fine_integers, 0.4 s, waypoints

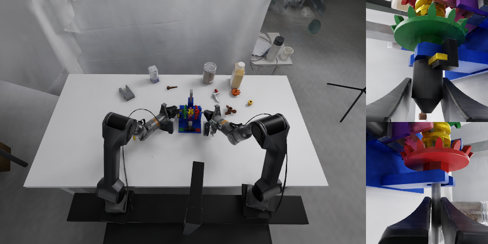R 406 -107 72, 80 48 -36, 43 -2 90, 10. L 423 61 69, 71 -67 -22, -29 1 -96, 28. Camera -173 38 927, 52 -2 -85, -1 -100 2
40601,-10703,7155,13605,18419,14440,953,42296,6080,6854,-10592,19173,-16730,2763

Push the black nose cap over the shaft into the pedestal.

40135,-10881,7637,13530,18478,14475,2453,42109,5963,6943,-10574,19193,-16736,3980
